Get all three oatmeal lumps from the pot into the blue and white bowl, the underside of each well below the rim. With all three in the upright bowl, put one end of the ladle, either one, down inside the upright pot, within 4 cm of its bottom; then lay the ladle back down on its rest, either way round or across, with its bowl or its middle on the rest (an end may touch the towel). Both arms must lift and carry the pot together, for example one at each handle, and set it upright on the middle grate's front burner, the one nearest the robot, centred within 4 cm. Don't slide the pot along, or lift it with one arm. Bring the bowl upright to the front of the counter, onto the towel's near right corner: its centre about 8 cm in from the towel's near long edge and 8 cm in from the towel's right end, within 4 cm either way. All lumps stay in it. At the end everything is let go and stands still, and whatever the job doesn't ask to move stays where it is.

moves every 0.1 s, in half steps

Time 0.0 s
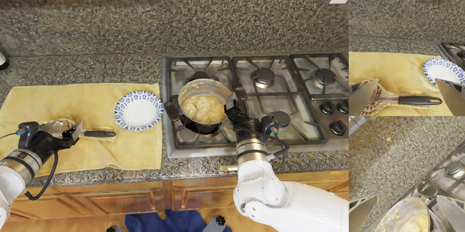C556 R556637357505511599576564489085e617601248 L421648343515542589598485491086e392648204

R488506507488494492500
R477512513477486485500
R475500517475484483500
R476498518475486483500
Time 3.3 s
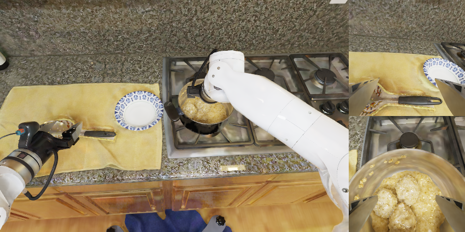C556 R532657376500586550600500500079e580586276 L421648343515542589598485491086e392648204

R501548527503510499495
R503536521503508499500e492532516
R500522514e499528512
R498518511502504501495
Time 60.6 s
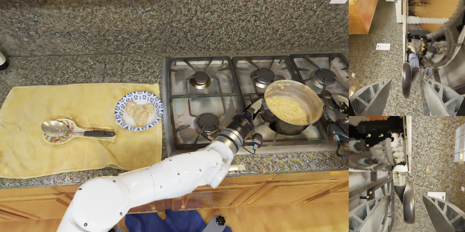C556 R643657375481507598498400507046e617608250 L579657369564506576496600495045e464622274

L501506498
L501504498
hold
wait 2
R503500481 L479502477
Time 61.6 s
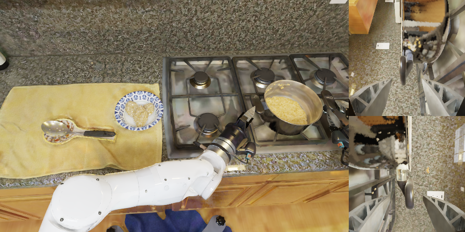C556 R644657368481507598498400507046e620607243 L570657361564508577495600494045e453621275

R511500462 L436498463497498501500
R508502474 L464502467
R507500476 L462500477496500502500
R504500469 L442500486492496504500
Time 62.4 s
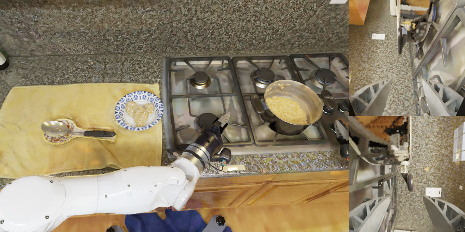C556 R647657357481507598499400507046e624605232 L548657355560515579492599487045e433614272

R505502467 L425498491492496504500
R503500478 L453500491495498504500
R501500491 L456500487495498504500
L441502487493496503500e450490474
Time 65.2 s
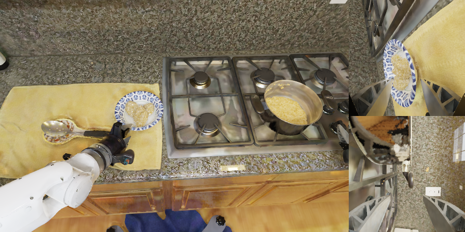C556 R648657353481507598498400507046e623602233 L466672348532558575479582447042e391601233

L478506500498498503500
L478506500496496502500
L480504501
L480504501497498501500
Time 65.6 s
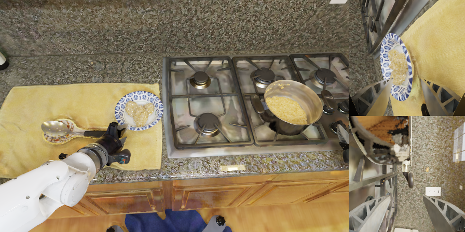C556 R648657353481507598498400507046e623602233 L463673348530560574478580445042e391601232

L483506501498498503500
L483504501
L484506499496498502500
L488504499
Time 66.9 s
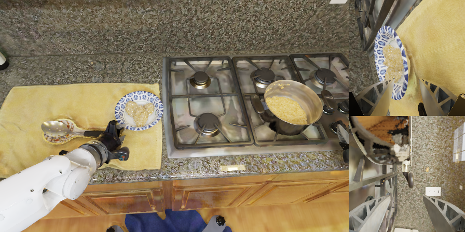C556 R648657353481507598498400507046e623602233 L461677352528562573478579442036e393602236

L513530538
L512528537
L512528537
L507518522500500500464
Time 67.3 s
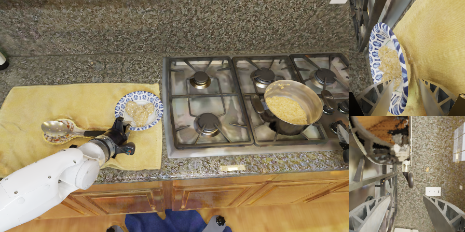C556 R648657353481507598498400507046e623602233 L464682358528562573477579442036e396603243

L502504508501500498464
L502498501501500498478
L501502498500500500493
L501502498500500500493
L501502498500500500493
L501482498
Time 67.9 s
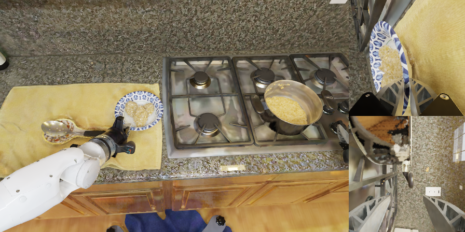C556 R648657353481507598498400507046e623602233 L464683359528561574478579443007e397603244

L501462498
L503444502
L505438503
L503458502
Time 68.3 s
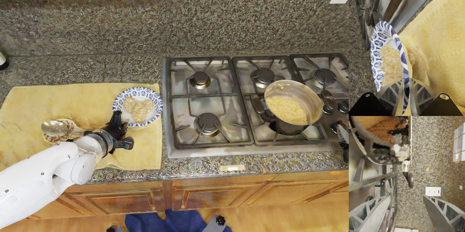C556 R648657353481507598498400507046e623602233 L463675359528562573478578442007e396601242

L504482501
L504498498
L503498499
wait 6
L503498478500504500493
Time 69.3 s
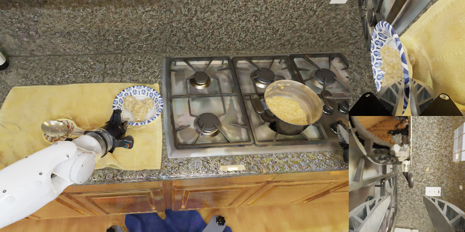C556 R648657353481507598498400507046e623602233 L464673359528561574478579443007e396600241

L505498453500508500493
L507502435500510500493
L509504429500512500493
L509504429497512501493
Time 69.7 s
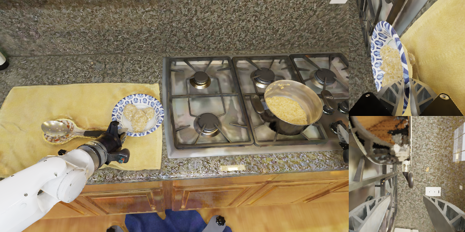C556 R648657353481507598498400507046e623602233 L464673347533561572474579445007e390602231

L509502429497512501493
L509500432500512500493
L509502429500512500493
L509504429500512500493
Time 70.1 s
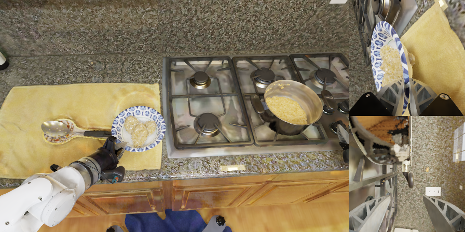C556 R648657353481507598498400507046e623602233 L465672333539561569469579447007e386605220

L508504433500512500493
L507504457498508499493
L505512470
L503520473500504500493
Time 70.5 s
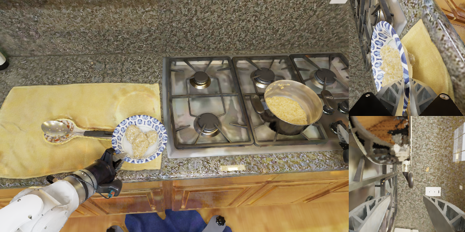C556 R648657353481507598498400507046e623602233 L465674325542561567467579449007e384608212

L504520479
L503522488
L501522496
L501526496
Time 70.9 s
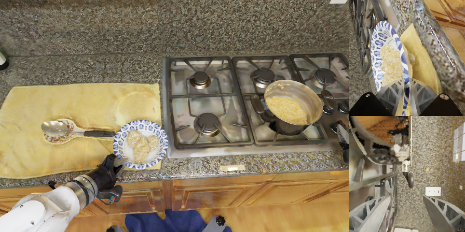C556 R648657353481507598498400507046e623602233 L466678322543561566467579449007e384610211

L499516497
L498514499
L498514499
L498518499
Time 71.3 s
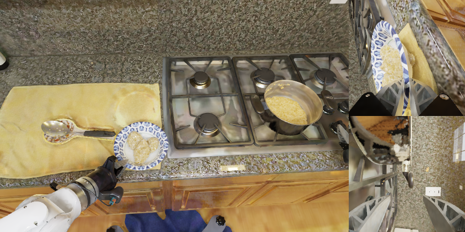C556 R648657353481507598498400507046e623602233 L466680322543561566467579449007e384610211

L500518500
L499518502
L498512499e499510502
L497508498e499510497
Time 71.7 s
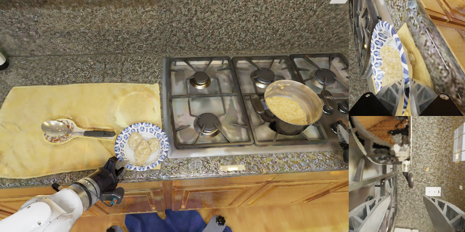C556 R648657353481507598498400507046e623602233 L466682323543561567467579449007e384611212

L497506498
L498506499
L498506499
L498506499
L499506497
L499506497
L499504497
L499504497
L499504497
L498504499
L498504499
L499504497499500502529
L499504497499500502529
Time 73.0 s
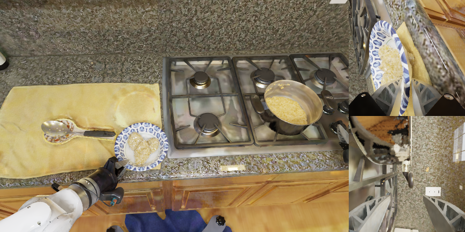C556 R648657353481507598498400507046e623602233 L466683323543561566466579449013e384611212

L501502498500500500522
L501502498500500500505
hold
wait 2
L490484482
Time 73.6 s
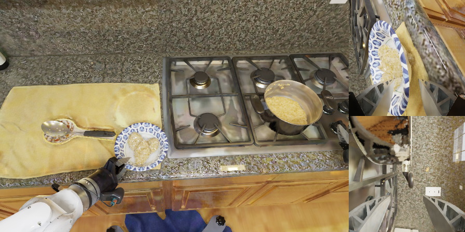C556 R648657353481507598498400507046e623602233 L465683322543562566466579448035e384611210

L479468467
L479436467
L484416473
L491408485
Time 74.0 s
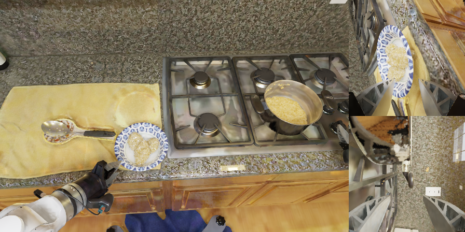C556 R648657353481507598498400507046e623602233 L461671315543562565467578447035e384616198

L495414489
L498446496
L499478502
hold
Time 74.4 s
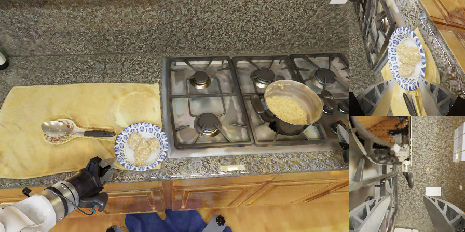C556 R648657353481507598498400507046e623602233 L461663314543562566466579448035e384617196

hold
hold
hold
hold
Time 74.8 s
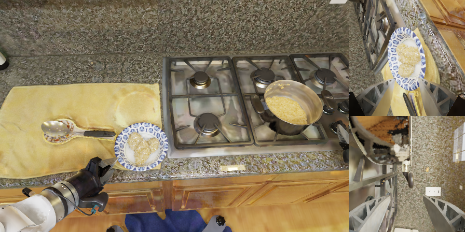C556 R648657353481507598498400507046e623602233 L461663314543562566466579448035e384617196

hold
hold
hold
hold
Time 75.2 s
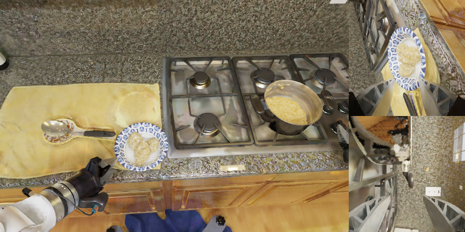C556 R648657353481507598498400507046e623602233 L461663314543562566466579448035e384617195

hold
hold
hold
hold
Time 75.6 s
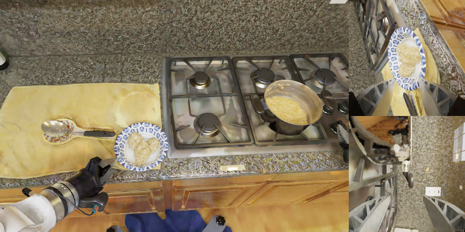C556 R648657353481507598498400507046e623602233 L461663314543562566466579448035e384617195

done
